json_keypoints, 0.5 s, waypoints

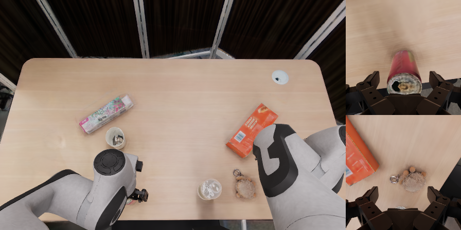R 267 -398 135, -5 17 -98, -96 -28 0, 85. L 223 69 63, -20 5 -98, -24 -97 0, 85. Camera 191 -74 890, 37 -4 -93, -7 -100 2
{"right": {"points": [272.6, -418.1, 253.3, 317.4, -383.2, 135.3, 216.6, -412.2, 135.0]}, "left": {"points": [247.0, 62.8, 180.7, 210.1, 17.8, 63.4, 235.5, 119.5, 63.3]}}

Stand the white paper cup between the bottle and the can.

{"right": {"points": [272.6, -417.9, 253.3, 317.3, -383.1, 135.4, 216.9, -412.0, 135.1]}, "left": {"points": [258.0, 64.8, 231.6, 222.4, 19.1, 114.1, 245.9, 121.4, 114.1]}}
